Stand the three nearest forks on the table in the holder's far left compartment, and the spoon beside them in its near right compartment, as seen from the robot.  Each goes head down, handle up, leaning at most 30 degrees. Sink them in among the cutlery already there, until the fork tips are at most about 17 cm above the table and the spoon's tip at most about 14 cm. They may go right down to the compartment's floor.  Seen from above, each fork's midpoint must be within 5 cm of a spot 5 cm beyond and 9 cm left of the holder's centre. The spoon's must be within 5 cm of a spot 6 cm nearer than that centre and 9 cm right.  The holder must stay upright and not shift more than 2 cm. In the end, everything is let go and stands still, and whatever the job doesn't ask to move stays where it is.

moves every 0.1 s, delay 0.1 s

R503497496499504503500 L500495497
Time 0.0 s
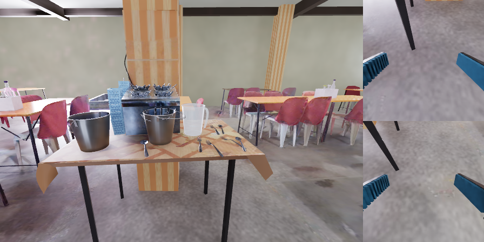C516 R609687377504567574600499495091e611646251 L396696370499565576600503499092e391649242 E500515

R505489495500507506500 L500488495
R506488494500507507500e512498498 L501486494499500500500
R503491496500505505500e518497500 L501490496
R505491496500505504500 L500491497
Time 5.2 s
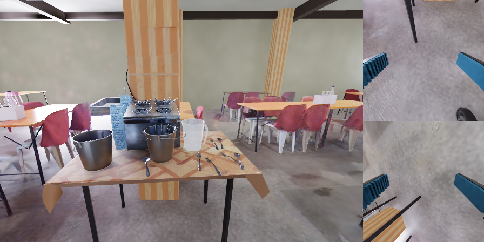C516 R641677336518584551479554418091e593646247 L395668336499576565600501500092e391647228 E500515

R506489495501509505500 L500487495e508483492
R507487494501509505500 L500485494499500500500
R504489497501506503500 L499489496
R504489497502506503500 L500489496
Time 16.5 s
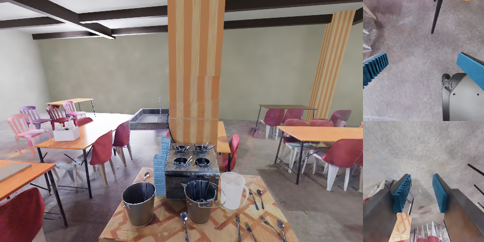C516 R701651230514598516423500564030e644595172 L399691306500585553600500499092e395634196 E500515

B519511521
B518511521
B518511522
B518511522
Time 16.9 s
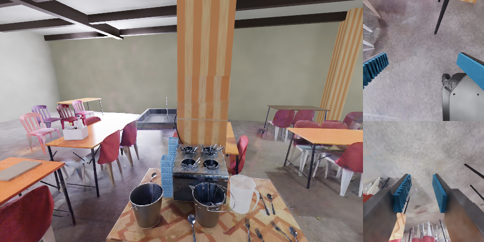C516 R697654226513598516423500563030e640598168 L394694300500585553600500500092e391637190 E500515

B518511522
B518511522
B518512522
B518512521
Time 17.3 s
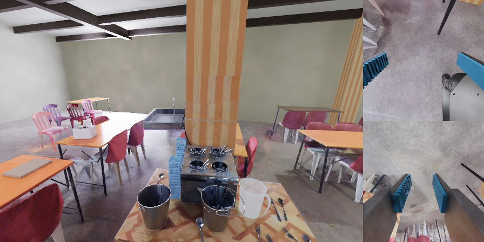C516 R699653229514598516423500564030e641598171 L396694306500585553600500499092e392636196 E500515

B519512521
B519511521
B519511522
B518511522
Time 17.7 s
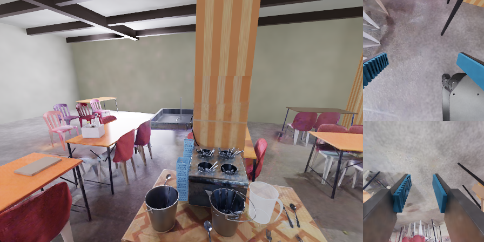C515 R696651228514598516423500564030e638595171 L394691306500585553600500499092e389634196 E500515

B518511522
B518511522
B518511522
B518511522
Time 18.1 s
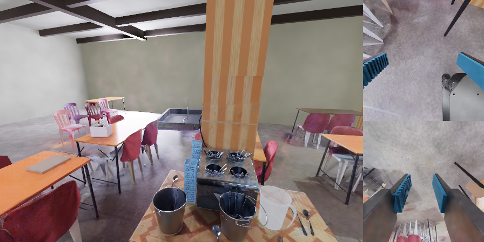C515 R694653229513598516423500564030e637597171 L392693303500585553600500500092e388636193 E500515

B518511522
B518511521
B519511521
B519511521
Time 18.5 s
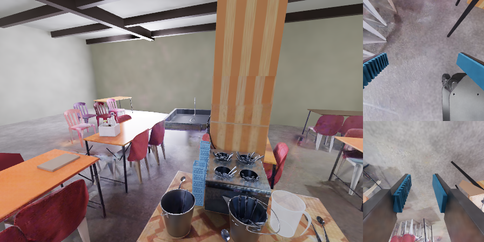C516 R697651229513598516423500564030e640595171 L395691303500585553600500500092e391634193 E500515

B519511522
B518511522
B518511522
B518511522
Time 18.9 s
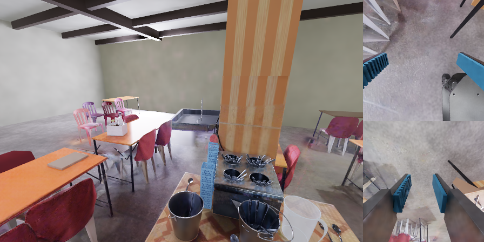C516 R699653228513598516423500563030e642597170 L396693302500585553600500500092e392636192 E500515

B518511522
B518511521
B519511521
B519511521
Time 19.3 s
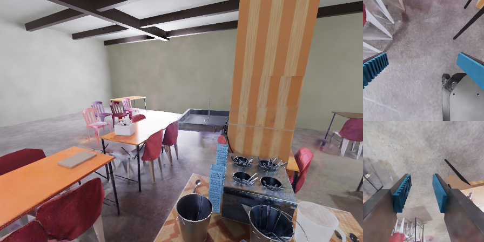C516 R699650229513598516423500564030e641594171 L396690304500585553600500500092e392633194 E500515

B519511521
B518511522
B518511522
B518510522
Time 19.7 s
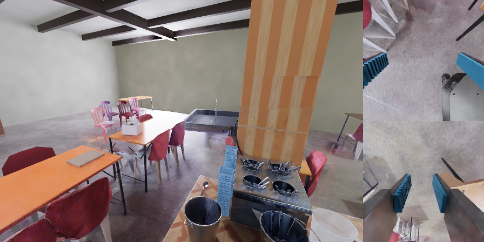C516 R697652225513598516423500564030e639596167 L394692301500585553600500499092e390635191 E500515

B518510522
B518510522
B518511522
B519511522
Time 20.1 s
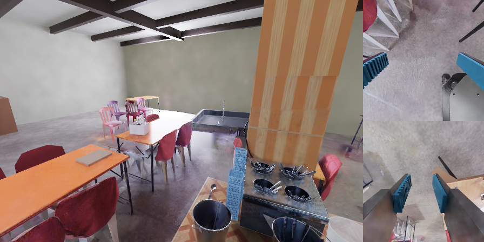C516 R699651228513598516423500564030e642596170 L397692303500585553600500499092e392635193 E500515

B519511522
B519511521
B519511521
B518511521
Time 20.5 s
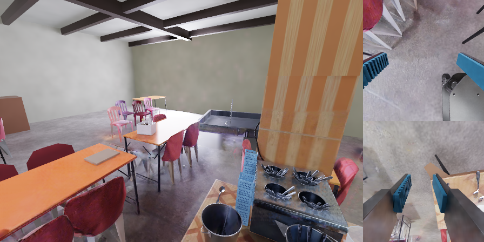C516 R700653229513598516423500563030e643597170 L397693302500585553600500500092e393636192 E500515

B518510522
B518510522
B518510522
B518510522
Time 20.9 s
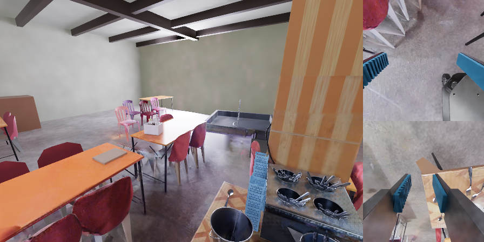C515 R699654227514598516423500564030e641598169 L397694304500585553600500499092e392637194 E500515

B518511522
B518511522
B519511522
B519510522
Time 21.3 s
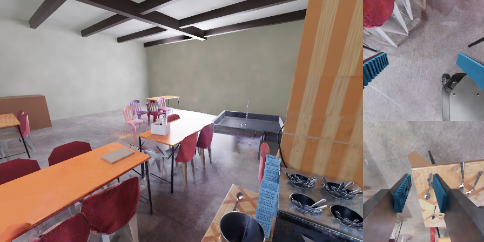C516 R698651230513598516423500563030e641595172 L395691303500585553600500500092e392634193 E500515

B519510521
B519510521
B518510521
B518511522
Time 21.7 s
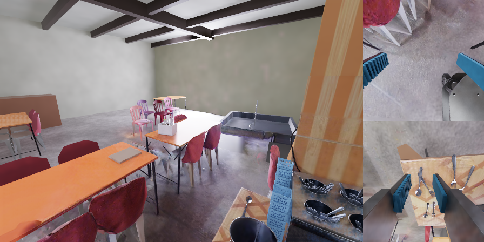C515 R698651230513598516423500563030e641595172 L395691303500585553600500500092e392634193 E500515

B518511522
B518511522
B518510522
B514507516
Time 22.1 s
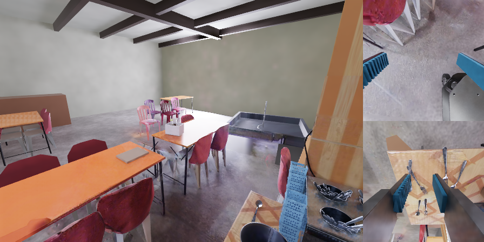C516 R698652228514598516423500564030e640596170 L396692305500585553600500499092e391635195 E500515

B510504510
B506502506
hold
hold
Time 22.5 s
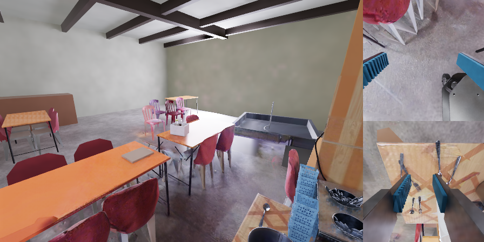C515 R696652228514598516424500565030e637596170 L394693306501585553600500498092e388635196 E500515

hold
hold
hold
E167634
E167634
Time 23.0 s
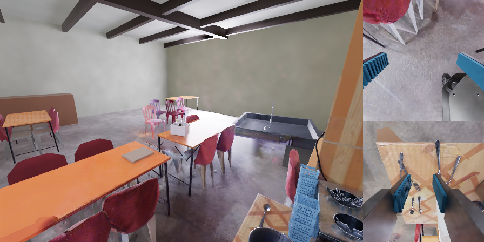C515 R696652228514598516424500565030e637596170 L394693306501585553600500498092e388635196 E494519

E209592
E279527
E351501
E423500
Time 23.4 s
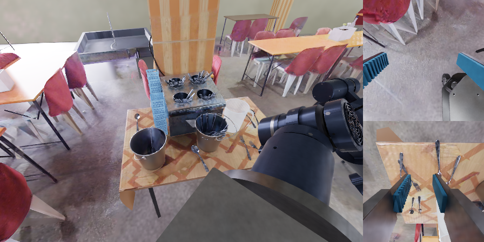C542 R630643381496598520402500480030e639587300 L381683194459585533564500577092e463626121 E447542

E479500
hold
hold
R500502500e499504498
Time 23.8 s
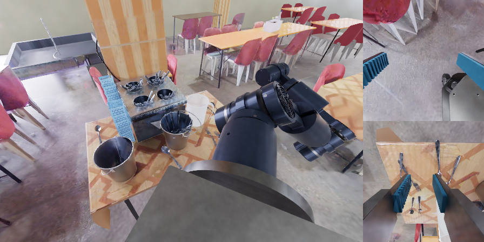C543 R584648409491598519411500455030e614593333 L394689162452585521541500591092e493631114 E434542

R501509500502502500500e495514494
R502518500504503501500e489528487
R499526498504503501500e482540483
R494533496505504501500e473548482
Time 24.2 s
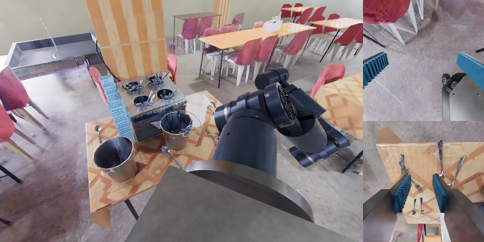C543 R585654409492597522409502458030e611601330 L394689162452585521541500591092e493631114 E434542

R487538495505504501500e464554479
R478541494504504502500e454555480
R469540493504503503500e446553481
R460537491504502503500e439549481
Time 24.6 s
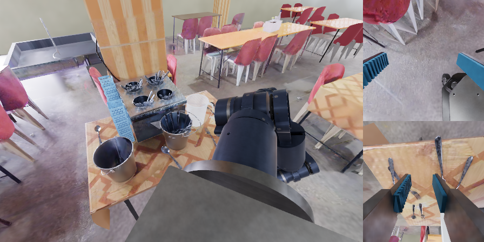C543 R579670407492595529407503463030e595622322 L394689162452585521541500591092e493631114 E434542

R454532491503502503500e436541484
R451525491502502503500e437532487
R452518492502501502500e441524489
R457512493501500502500e449516491
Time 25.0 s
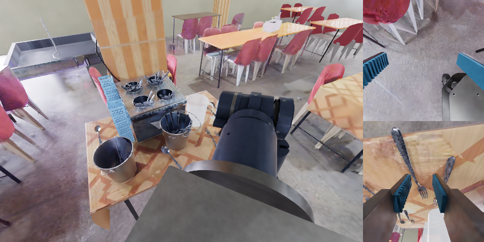C543 R560682403489594534406502465030e570639315 L394689162452585521541500591092e493631114 E434542

R467507495e462510494
R480503498501500501500e477505496
R492501499e491501497
R498500499
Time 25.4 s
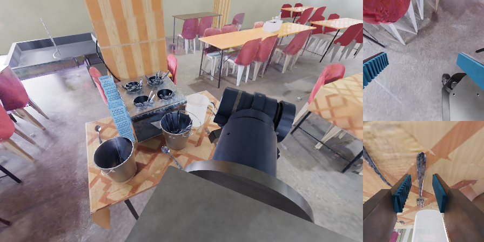C543 R549685401488593534406501465029e556643313 L394689162452585521541500591092e493631114 E434542

hold
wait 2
R500506503500501500500e498500501
R501517508500503500500e495501501
R501519508500504500500e494501500
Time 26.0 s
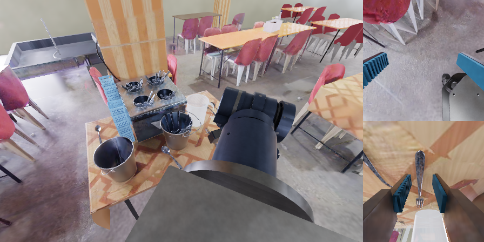C543 R549687403488593535406501466029e555643312 L394689162452585521541500591092e493631114 E434542

R500509504e497500501
R500502501
hold
hold
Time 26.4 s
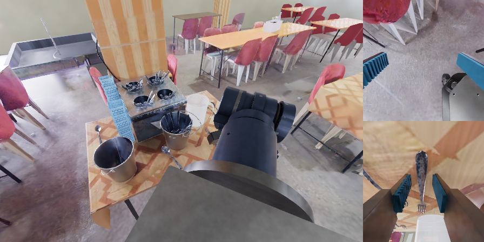C543 R549691404489593535405501468029e553643312 L394689162452585521541500591092e493631114 E434542

hold
R500502500e500500500
R500508500e500500498
R499509500e499500498
R500505500e500500499
hold
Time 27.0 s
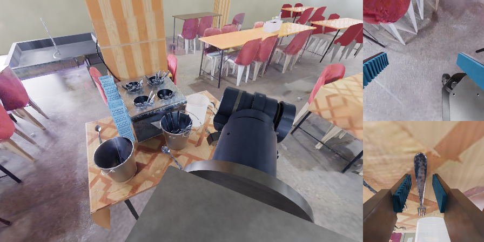C543 R548693404489593536405501468029e553643311 L394689162452585521541500591092e493631114 E434542

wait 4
R500501500
Le495500495
Le495500495
hold
